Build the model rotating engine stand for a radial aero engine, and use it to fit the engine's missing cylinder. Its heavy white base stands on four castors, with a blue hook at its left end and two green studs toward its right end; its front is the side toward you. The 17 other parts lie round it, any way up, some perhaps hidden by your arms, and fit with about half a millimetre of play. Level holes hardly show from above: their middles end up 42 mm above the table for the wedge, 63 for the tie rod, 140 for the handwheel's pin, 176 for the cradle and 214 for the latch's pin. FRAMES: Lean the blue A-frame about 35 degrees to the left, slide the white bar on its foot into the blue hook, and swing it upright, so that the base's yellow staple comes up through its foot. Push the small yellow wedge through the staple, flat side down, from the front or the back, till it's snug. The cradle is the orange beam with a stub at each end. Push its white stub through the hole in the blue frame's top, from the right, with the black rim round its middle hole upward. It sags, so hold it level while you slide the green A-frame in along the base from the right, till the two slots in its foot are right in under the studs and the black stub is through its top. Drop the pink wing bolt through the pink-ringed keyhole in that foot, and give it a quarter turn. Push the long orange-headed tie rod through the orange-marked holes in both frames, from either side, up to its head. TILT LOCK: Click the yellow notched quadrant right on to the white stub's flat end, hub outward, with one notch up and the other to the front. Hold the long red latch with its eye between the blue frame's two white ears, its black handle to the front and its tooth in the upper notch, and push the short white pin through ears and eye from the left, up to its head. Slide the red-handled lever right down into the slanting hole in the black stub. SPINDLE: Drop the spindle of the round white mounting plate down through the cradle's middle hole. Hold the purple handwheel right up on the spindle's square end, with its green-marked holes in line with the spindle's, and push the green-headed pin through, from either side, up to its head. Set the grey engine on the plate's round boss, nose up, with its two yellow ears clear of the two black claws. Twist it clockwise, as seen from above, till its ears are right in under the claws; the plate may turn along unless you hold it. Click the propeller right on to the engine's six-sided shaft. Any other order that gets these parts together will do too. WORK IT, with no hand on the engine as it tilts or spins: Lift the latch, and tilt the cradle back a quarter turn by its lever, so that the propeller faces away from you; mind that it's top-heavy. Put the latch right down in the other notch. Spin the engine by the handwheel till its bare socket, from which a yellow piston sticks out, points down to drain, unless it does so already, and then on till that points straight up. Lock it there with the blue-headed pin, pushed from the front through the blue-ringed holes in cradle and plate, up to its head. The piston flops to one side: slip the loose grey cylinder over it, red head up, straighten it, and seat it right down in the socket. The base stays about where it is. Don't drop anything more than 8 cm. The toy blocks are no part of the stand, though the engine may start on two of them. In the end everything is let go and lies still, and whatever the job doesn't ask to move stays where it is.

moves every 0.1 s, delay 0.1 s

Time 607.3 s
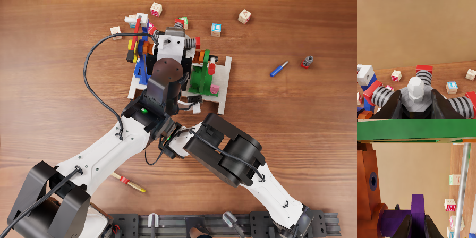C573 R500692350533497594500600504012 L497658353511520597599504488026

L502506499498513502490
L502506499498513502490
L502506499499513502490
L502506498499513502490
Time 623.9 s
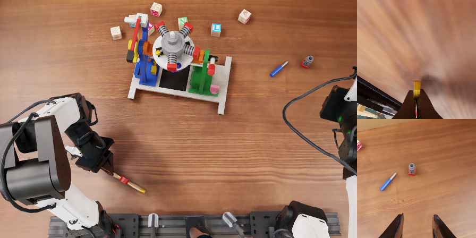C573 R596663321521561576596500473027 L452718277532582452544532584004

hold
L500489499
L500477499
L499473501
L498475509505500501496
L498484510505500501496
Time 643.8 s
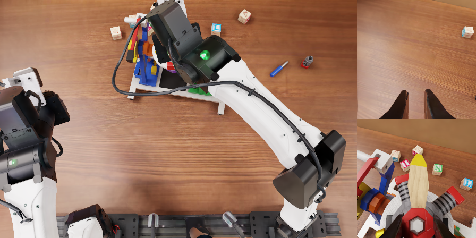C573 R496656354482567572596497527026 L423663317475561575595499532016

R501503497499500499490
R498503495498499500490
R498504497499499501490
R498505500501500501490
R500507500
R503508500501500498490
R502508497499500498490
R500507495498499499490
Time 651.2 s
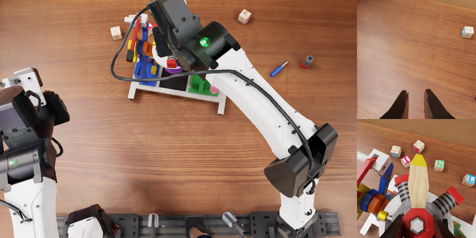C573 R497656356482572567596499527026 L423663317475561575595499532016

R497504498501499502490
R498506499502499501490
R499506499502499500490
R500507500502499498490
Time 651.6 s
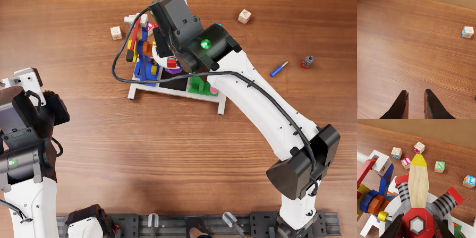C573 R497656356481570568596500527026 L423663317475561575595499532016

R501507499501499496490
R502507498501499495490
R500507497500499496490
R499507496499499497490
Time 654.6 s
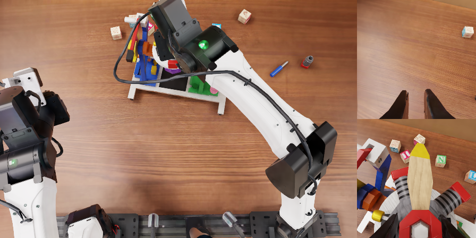C573 R497660355482574564596498528037 L423663317475561575595499532016

R498468506504501504500
R497472506504501504500
R498475506503501504500
R498480505503501504480
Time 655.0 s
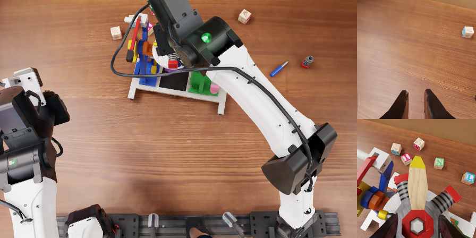C573 R497654356482574565596499528031 L423663317475561575595499532016

R498483505504501504480
R499486503503501504491
R499486503503501503492
R499486503503501503492
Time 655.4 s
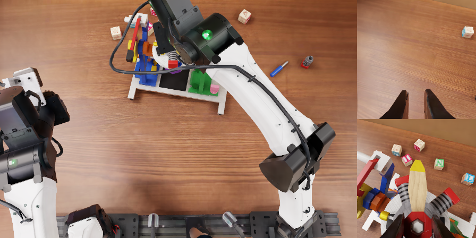C573 R497653356481574564596499529025 L423663317475561575595499532016

R499486504504501503492
R499487503504501503490
R499488502503501503490
R500489501503501503490
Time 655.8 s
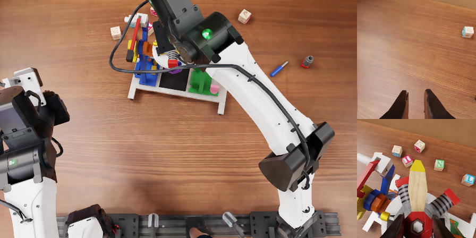C573 R497653357481574565596500528025 L423663317475561575595499532016

R500490501502501502490
R501492500
R501493500
hold
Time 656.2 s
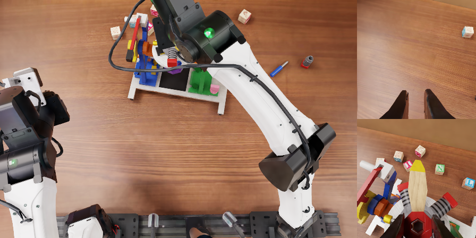C573 R496650358480571567596502528025 L423663317475561575595499532016

R501502498
R501502498
R501502498
R501502499
R501502499
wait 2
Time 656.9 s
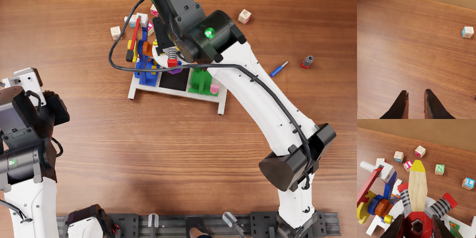C573 R497650357480572567596502528025 L423663317475561575595499532016

hold
R500501499500500500514
R500501499500500500508
hold
hold
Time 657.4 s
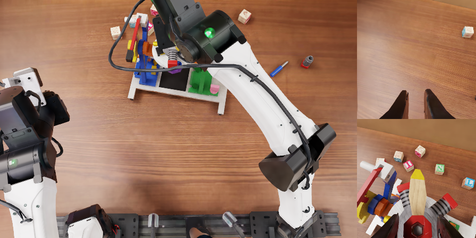C573 R497650357480572567596502528033 L423663317475561575595499532016

hold
hold
hold
R500497500
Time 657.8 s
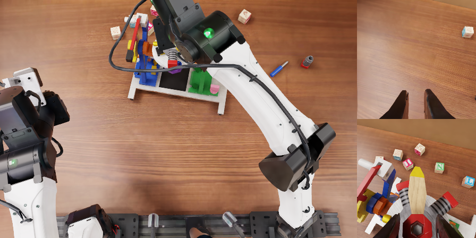C573 R497651357480573566596501527033 L423663317475561575595499532016

R500496500
R500497500
R500497500
R500498500
hold
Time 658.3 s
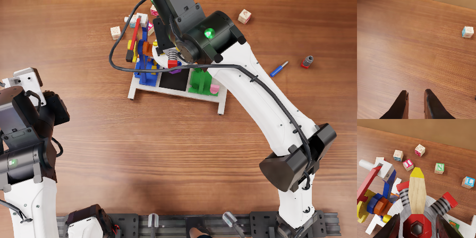C573 R497650357480572566596501527033 L423663317475561575595499532016

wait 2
R500497500
R500495500501499501500
R500493500
R500492499
R499493499
R499495500
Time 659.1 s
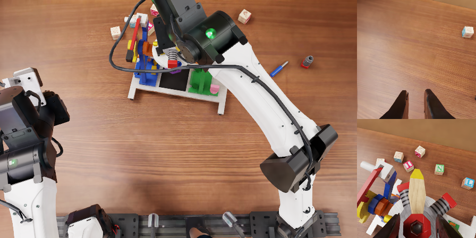C573 R497649357480572567596502527033 L423663317475561575595499532016

R499494500
R499495500
R499495500
R499497500
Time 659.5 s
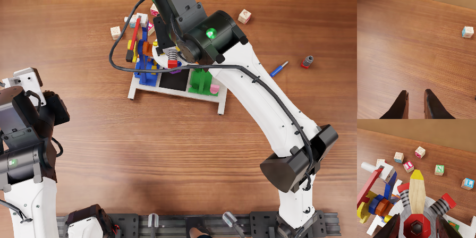C573 R497648357479571567596502527033 L423663317475561575595499532016

R498499500
hold
hold
R498502500
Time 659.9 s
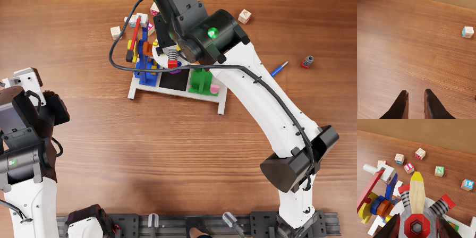C573 R497647357479571568596502527033 L423663317475561575595499532016

R499503500
R498503500
R499504500
R499504501
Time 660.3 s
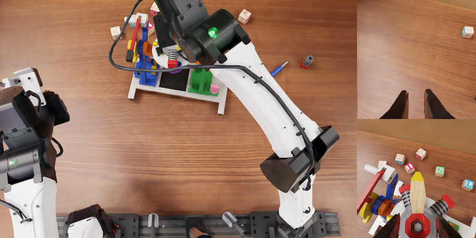C573 R497647357479571567596503528033 L423663317475561575595499532016

R499504501
R499504501500500499484
R500504501500500499484
R500504501500500499493
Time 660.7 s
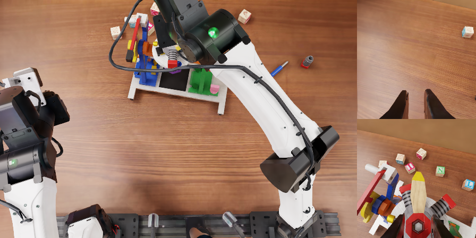C573 R497647357478571567596503528018 L423663317475561575595499532016

R500504501
R500504501
R500504501
R500504500
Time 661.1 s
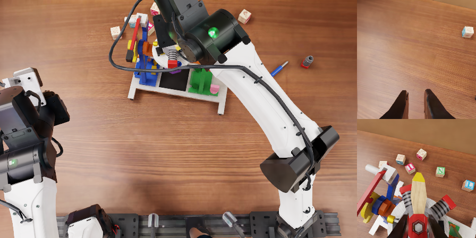C573 R497647357478570568596503528018 L423663317475561575595499532016

R500504500
R501503500
R501502500
hold
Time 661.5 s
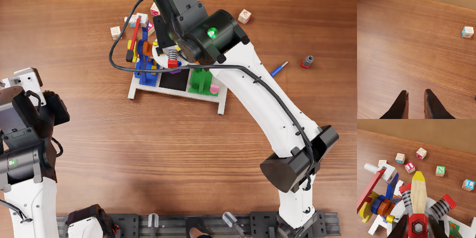C573 R497648357479571567596502528018 L423663317475561575595499532016

hold
hold
R500502501
R500505500
R500507499
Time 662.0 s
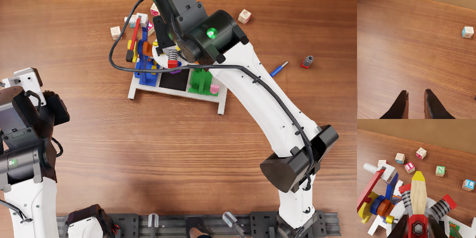C573 R496649357479571567596502528018 L423663317475561575595499532016

R500505497
R501503495
R501506494
R501508494
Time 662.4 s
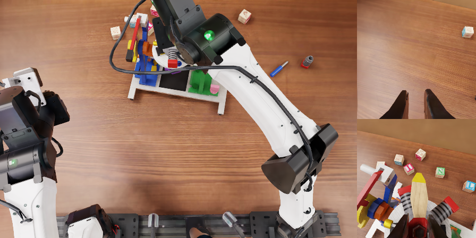C573 R496650358479569569596502527018 L423663317475561575595499532016

R500511493497499499500
R500513493496499499500
R500516493496499498500
R500518493495499498500
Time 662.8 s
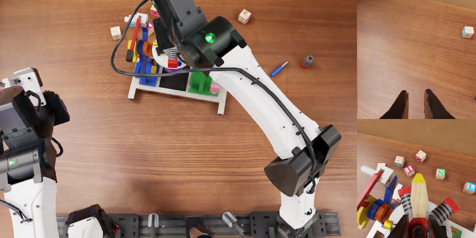C573 R496650358478568570596503527018 L423663317475561575595499532016

R500521493494499497500
R500522492494499497500
R500523492493499497500
R500525492493499496500
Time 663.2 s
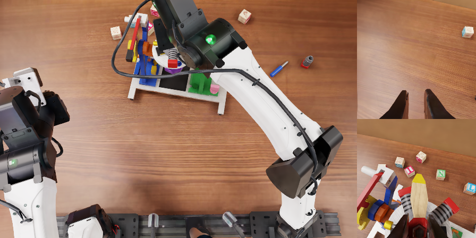C573 R496650358478568570596503527018 L423663317475561575595499532016

R500527491492499496500
R499521493493499497500
R498519493494499497500
R498519493494499498500
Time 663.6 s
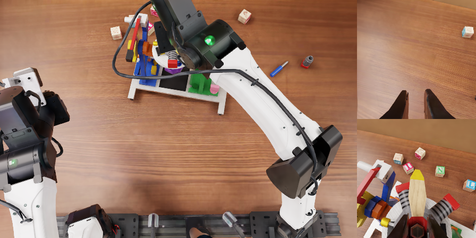C573 R497652358479569569596502527018 L423663317475561575595499532016

R498518494494499498500
R498519493494499497500
R498519493494499498500
R498517494495499498500
R498517494495498498500
R498517495495498498500
R498517495495498498500
R498517495495499498500
R498517496495499498500
R498517496495499498500
R498516495495499498500
R498517495495499498500
R498516496495499498500
R499511498497499498500
R501506501499500499500
R502501503500501500500
R502496504502501501500
R502491499
R502485494501500500500
R504477486
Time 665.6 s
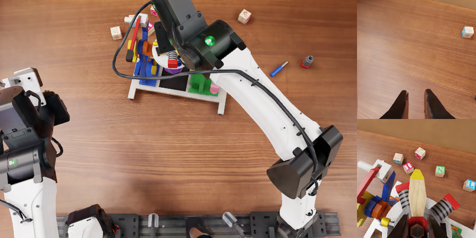C573 R497652357479569569596502527018 L423663317475561575595499532016

R506469480
R506466482503501502500
R506462486505502503500
R504463492506502505500
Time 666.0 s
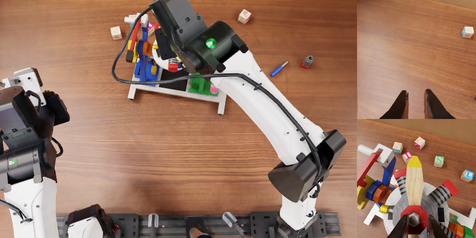C573 R498653351482575564596499529018 L423663317475561575595499532016

R503463497508502506500
R502463498508501506500
R502463498508501506500
R502463498508501506500
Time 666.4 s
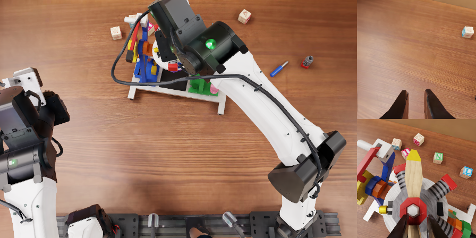C573 R499653351482575564596498528018 L423663317475561575595499532016

R502463498508501506500
R502465499508501506500
R501471499507501505500
R500483500504501503500
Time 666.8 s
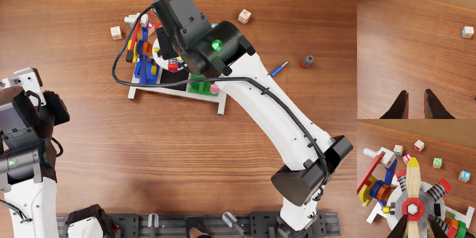C573 R499644350479570569596501528018 L423663317475561575595499532016

R498495502
R498503503
R498505502
R498505502
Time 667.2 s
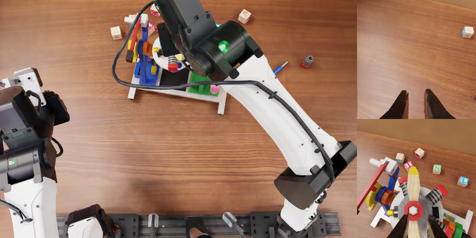C573 R499642350479569570596502527018 L423663317475561575595499532016

R498505502
R498505502
R499506502
R499506502
R499506502
R499505501
R499503501
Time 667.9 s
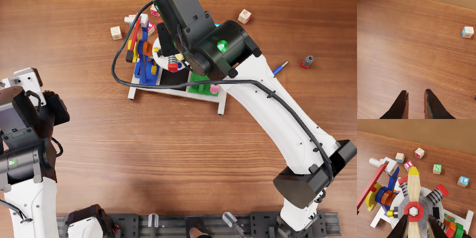C573 R499643350479569569596501527018 L423663317475561575595499532016

hold
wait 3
R502492493503502500505 L510499507501503501507
R505484486506504499505 L520498514502507501507
R510490472516513497508 L539497522503513501510
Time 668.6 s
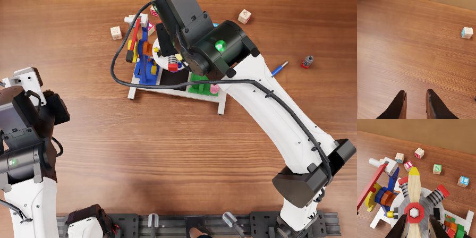C573 R498643350480568571596501527022 L425661318477559577596500529022

R518496461526521497506 L552497526503517501507
R531511452529526497508 L564495523504520501509
R545525452527529497506 L568492518505520501507
R556537457523529498506 L568491513505519500507
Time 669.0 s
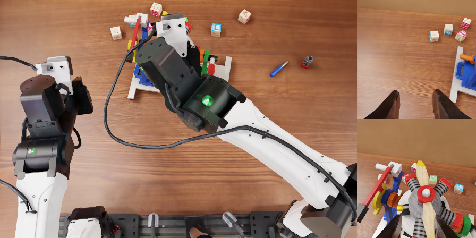C573 R498646336491544589599498511032 L445659326495555584600500505035

R559539461520526499500 L566492510505517500500
R556533469516521499500 L555496512504513499500
R551526476513517500500 L545499516504510499500
R541516489509513500500 L528504516502506499500
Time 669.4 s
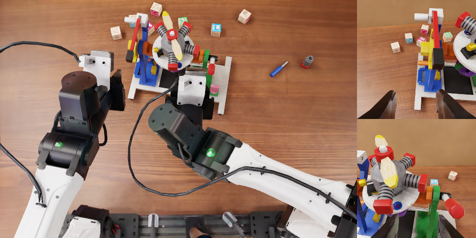C573 R512660326509527596600500490035 L465658331512549586599500486038

R532511498505509499500 L517506515500503500500
R522505501503506499500 L509504509
R518502499501504498500 L507500505
R516502499500503497500 L506495502
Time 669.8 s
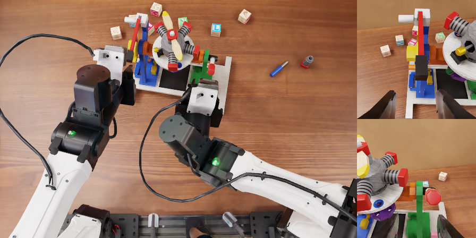C573 R515662325514522597599503486035 L468661334514551585599500484038

R515501499500503497500 L505494502
R515501499500503497500 L505494502
R515501499500503497500 L505494502
R512500499500502498500 L504494503
